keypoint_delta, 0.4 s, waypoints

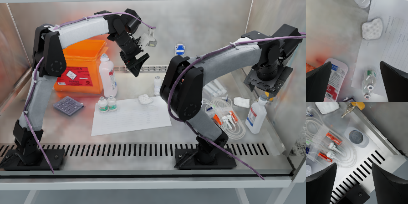R 374 461 602, 46 76 46, 71 0 -70, 58. L -87 506 833, 41 87 27, 37 11 -92, 81. Camera 681, 0 64 76, 100 1 0

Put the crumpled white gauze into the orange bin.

R500500500497500503503500497 L559608493516491496480512493
